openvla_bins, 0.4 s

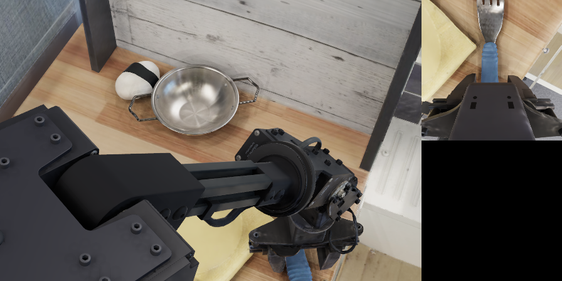R 87 111 623, 2 53 85, 100 -7 2, 39. Camera 605, 0 -54 -84

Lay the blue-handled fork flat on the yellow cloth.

129 129 131 130 129 127 0
